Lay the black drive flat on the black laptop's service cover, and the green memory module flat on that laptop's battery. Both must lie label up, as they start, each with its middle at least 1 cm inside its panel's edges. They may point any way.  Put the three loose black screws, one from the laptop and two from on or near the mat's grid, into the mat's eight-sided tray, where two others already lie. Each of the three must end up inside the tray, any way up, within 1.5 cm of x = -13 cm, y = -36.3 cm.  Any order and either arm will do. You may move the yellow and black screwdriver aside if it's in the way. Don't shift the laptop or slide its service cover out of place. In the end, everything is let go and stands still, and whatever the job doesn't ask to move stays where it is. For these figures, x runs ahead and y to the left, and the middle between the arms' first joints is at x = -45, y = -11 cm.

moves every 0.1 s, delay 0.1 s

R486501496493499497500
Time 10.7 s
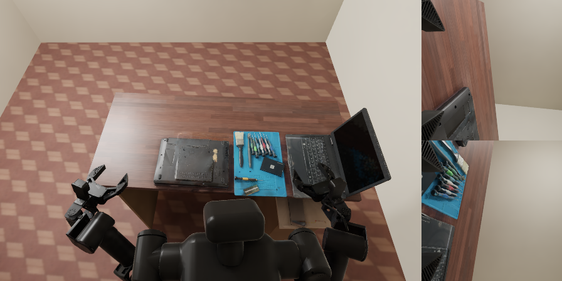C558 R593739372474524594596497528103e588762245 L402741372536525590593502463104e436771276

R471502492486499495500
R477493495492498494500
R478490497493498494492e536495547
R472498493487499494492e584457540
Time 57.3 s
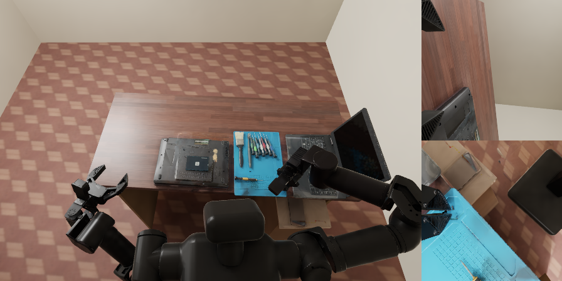C558 R575768356500600501429499571004e637682300 L402741372536525590593502463104e436771276

R502508498
R502505499
R502503500500501500514
R501502500500501500508
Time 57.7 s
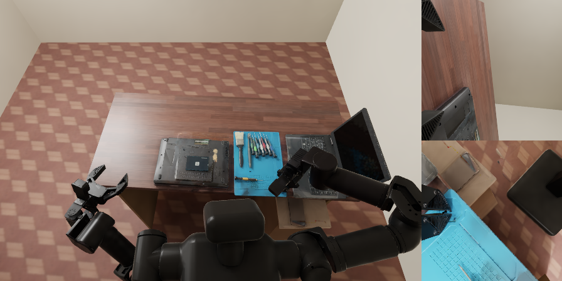C558 R575769356500600500430500571004e637682300 L402741372536525590593502463104e436771276

R501501500500500500505
hold
hold
hold
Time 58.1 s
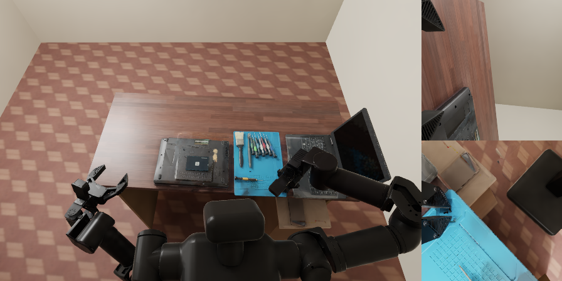C558 R576770356500600500430500571011e637682300 L402741372536525590593502463104e436771276

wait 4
R494489503
R489477507500499500500
R479479515501496499500
R472489520501495500500
R475495516501496499500
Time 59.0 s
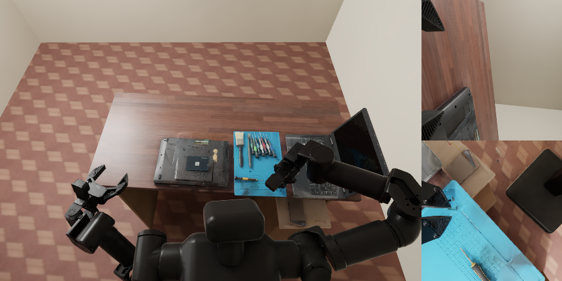C558 R569764359499600500428499570011e633676305 L402741372536525590593502463104e436771276

R475498515500496499500
R470500517500495500500
R470501518500495500500
R471501515500495499500
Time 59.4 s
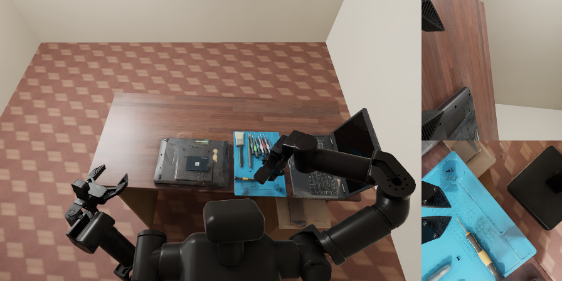C558 R559763367499600500425499566011e624670317 L402741372536525590593502463104e436771276

R473501514500496499500
R477500512500496500500
R482500510500497500500
R488501505
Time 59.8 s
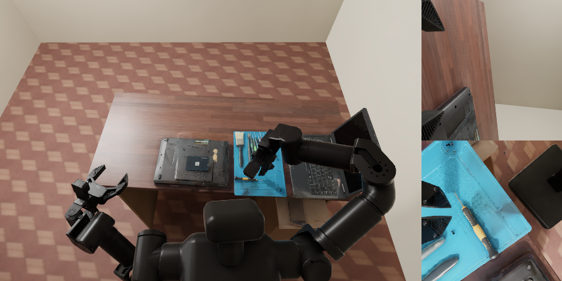C558 R550763373500600501421500562011e615667326 L402741372536525590593502463104e436771276

R490502504
R490503504500499500500
R490503504500498500500
R492503503
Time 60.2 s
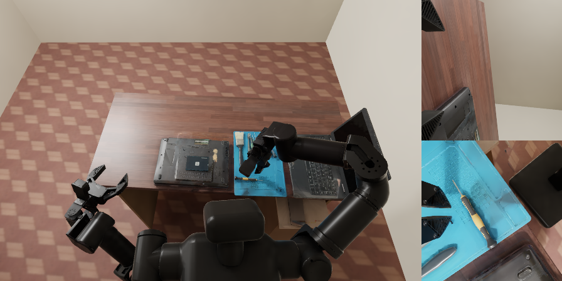C558 R546764375500600501420500560011e611667329 L402741372536525590593502463104e436771276

R493502503
R493502502
R492502502500498501500
R493502503
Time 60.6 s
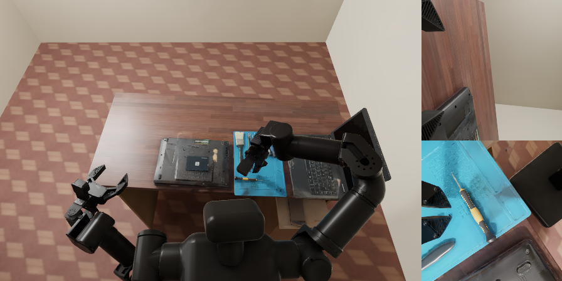C558 R544764377500600501420500559011e609668331 L402741372536525590593502463104e436771276

R495501502
R497500500
R498500499
R498500499
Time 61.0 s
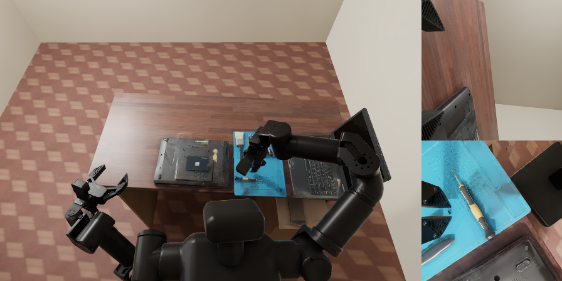C558 R543765377500600501419499559011e608668332 L402741372536525590593502463104e436771276

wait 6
R500502500
R500505500
R500507500
R501507500
R502507500
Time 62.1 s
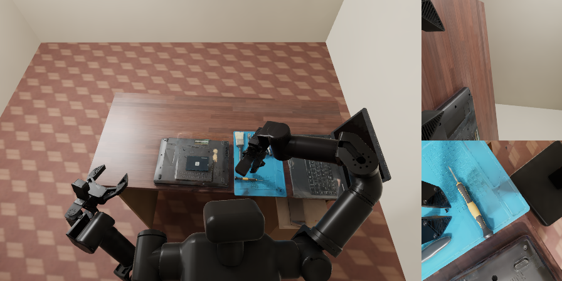C558 R542766377499600501419499558011e608669332 L402741372536525590593502463104e436771276

R502507500
R501508500
R501508499
R502507499
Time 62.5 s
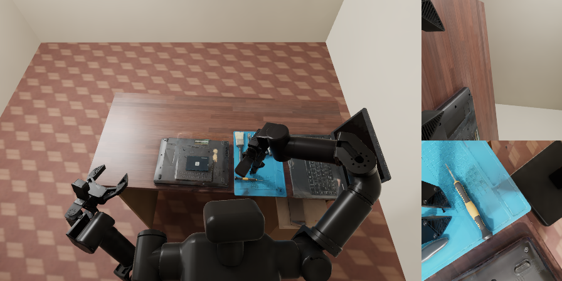C558 R542769377499600501419499558011e608669333 L402741372536525590593502463104e436771276

R502506500
R501506500
R501505500
R502504501
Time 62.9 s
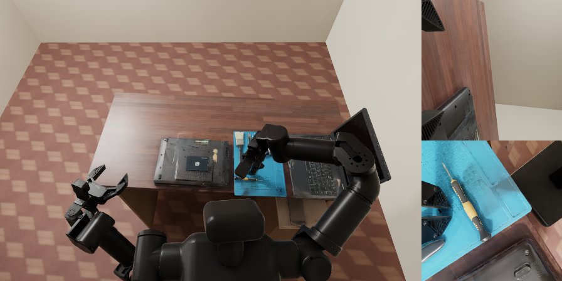C558 R542771377499600501419499558011e607670333 L402741372536525590593502463104e436771276

R500500500
hold
hold
hold
R501500500500500500488
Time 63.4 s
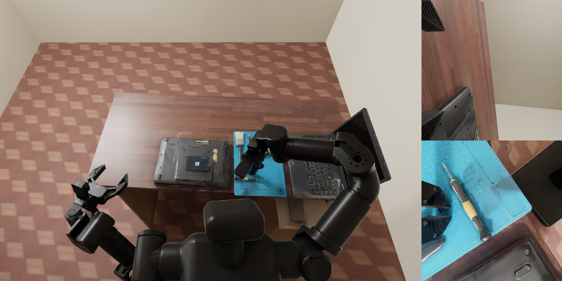C558 R542771377499600501419499559011e607670334 L402741372536525590593502463104e436771276

R500500500500500500488
R500500500500500500494
R500500500500500500494
R500500500500500500494
hold
R500487500
R500474500
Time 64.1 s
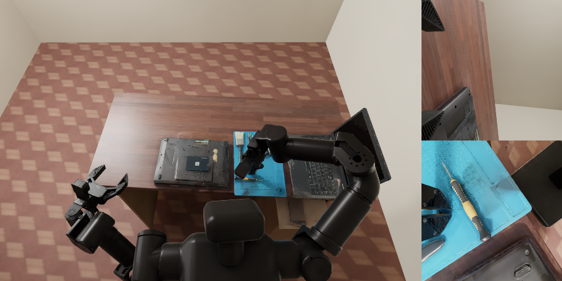C558 R542771376500600500419499558006e607670333 L402741372536525590593502463104e436771276

R499479503
R499492503
hold
hold
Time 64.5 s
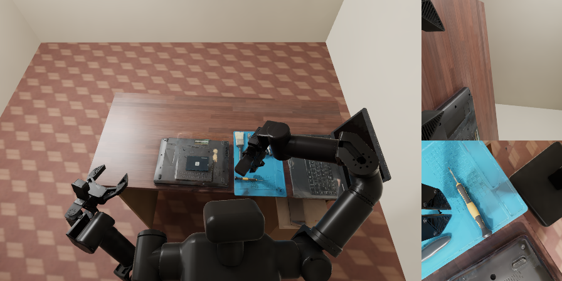C558 R542765377499600501419499558006e609668331 L402741372536525590593502463104e436771276

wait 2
R513496492
R525493484500502500494
R527494483
R527496483500503500494
R529498481500505500494
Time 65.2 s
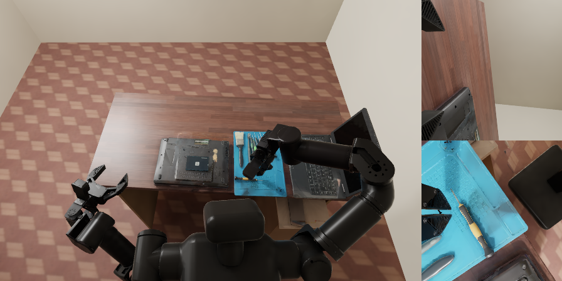C558 R550763371499600501420499560006e616668324 L402741372536525590593502463104e436771276

R529499481500505500494
R529500481500505500494
R530501480500505500494
R528501481500505500494
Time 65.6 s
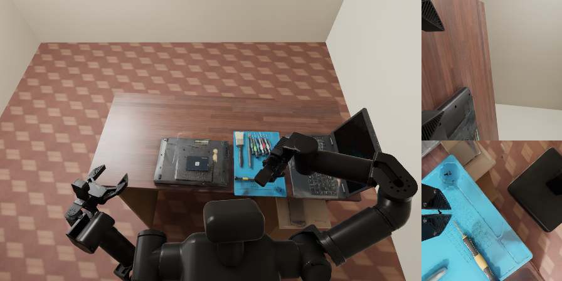C558 R562763363500600501424500566006e627671313 L402741372536525590593502463104e436771276

R524503483500504501494
R519505486500504501494
R515505488499503501494
R513504491500502500494
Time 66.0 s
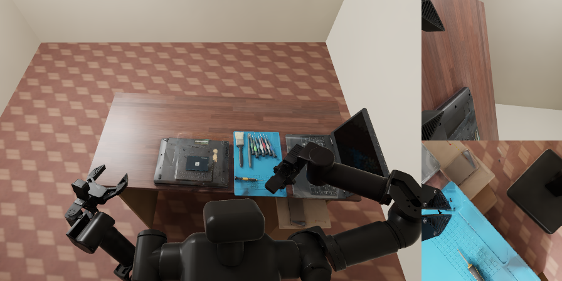C558 R571764356500600501428499570006e635678302 L402741372536525590593502463104e436771276

R508503494
R503506496
R502508498
R502509497499501500494
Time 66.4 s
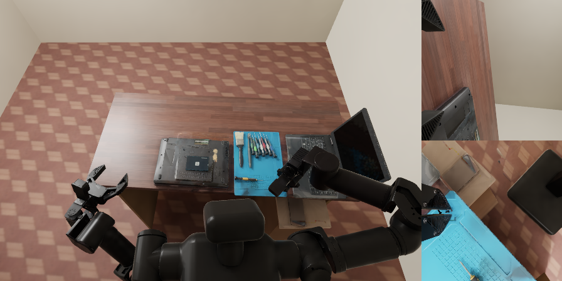C558 R574765355500600501429499571006e637682298 L402741372536525590593502463104e436771276

R502508496
R502507497
R501507498
R501508498
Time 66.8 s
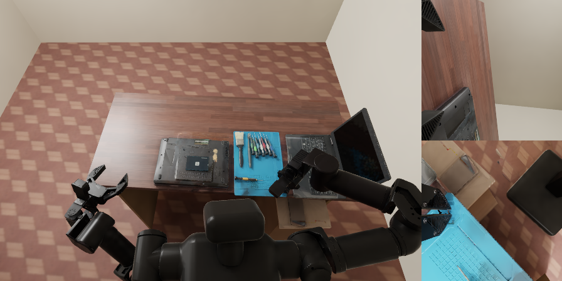C558 R575768354500600501430499571006e638683298 L402741372536525590593502463104e436771276

R501506498
R501503498500501500514
R500501499500501500508
R500501499500500500505
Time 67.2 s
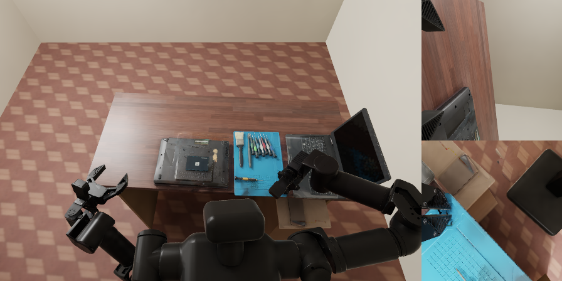C558 R575770354500600501430499572010e638684298 L402741372536525590593502463104e436771276

hold
hold
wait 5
R501486499499501501500
R502472499499502501500
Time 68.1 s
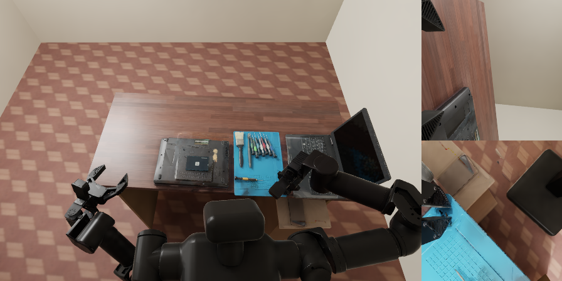C558 R576769353500600500430500572013e638684297 L402741372536525590593502463104e436771276

R506464502500508502524
R509464501499512504524
R510469499498514505540
R512474500498515505529
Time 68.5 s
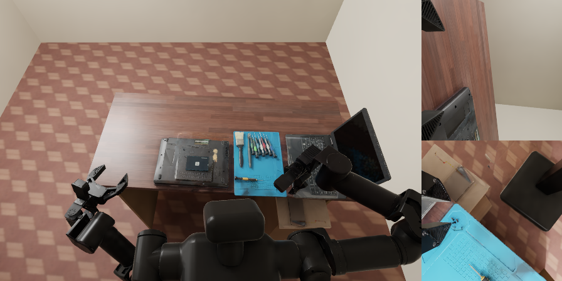C558 R579757351496600496440501580035e640688291 L402741372536525590593502463104e436771276

R512477499498514505540
R512478499498514506528
R512479499498515506540
R513479498498515506529
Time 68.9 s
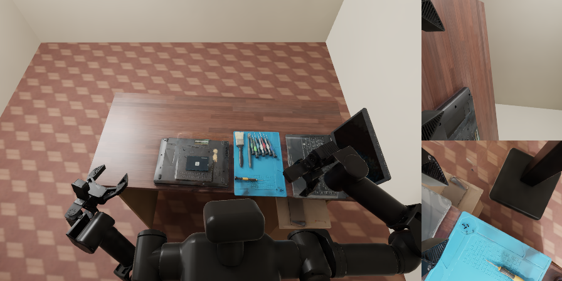C558 R584748350488599494458500591078e642695285 L402741372536525590593502463104e436771276

R507487499500509504519
R502495502501503501507
hold
hold
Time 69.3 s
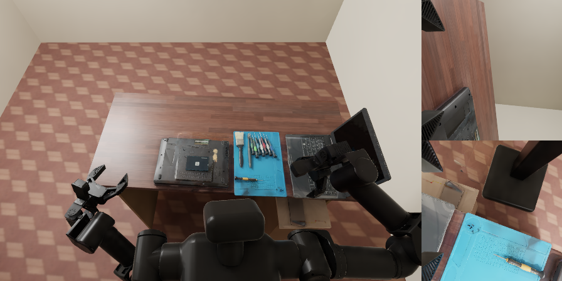C558 R586744349483598495467500595103e642700282 L402741372536525590593502463104e436771276

hold
hold
hold
hold
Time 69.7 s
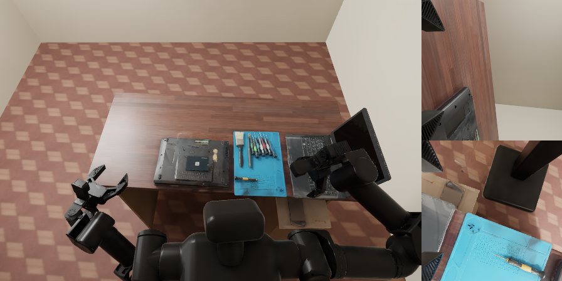C558 R586744349484599495467500595103e642700283 L402741372536525590593502463104e436771276

hold
hold
hold
hold
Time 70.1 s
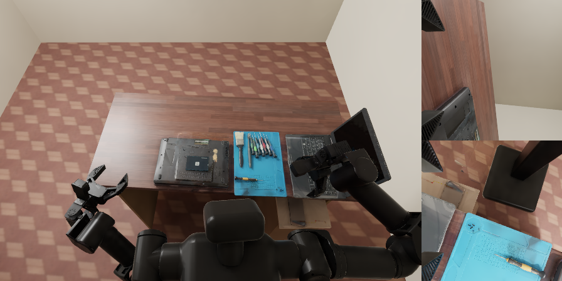C558 R586744349484599495467500595103e642700283 L402741372536525590593502463104e436771276

hold
hold
hold
hold
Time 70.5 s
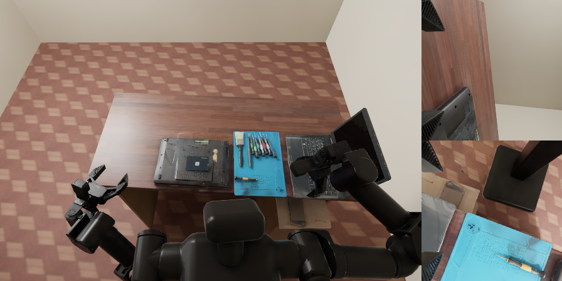C558 R586743349484599495467500595103e642700283 L402741372536525590593502463104e436771276

done
